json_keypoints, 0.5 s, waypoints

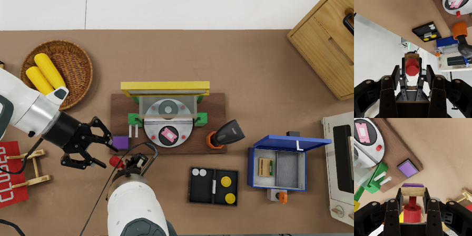R 431 162 236, 23 29 -93, -80 60 0, 34. L 464 199 264, -50 -64 -59, 79 -61 -1, 48. Camera 484 11 870, 13 1 -99, -1 -100 -1
{"right": {"points": [404.1, 126.3, 347.6, 452.7, 145.4, 236.2, 409.8, 177.9, 236.0]}, "left": {"points": [523.0, 276.1, 334.0, 490.6, 178.4, 263.5, 436.4, 220.0, 263.9]}}

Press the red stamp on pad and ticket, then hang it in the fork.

{"right": {"points": [404.2, 126.3, 347.4, 439.4, 155.5, 236.0, 423.4, 167.6, 236.0]}, "left": {"points": [509.8, 262.2, 326.0, 478.2, 164.6, 254.9, 423.7, 206.3, 254.9]}}
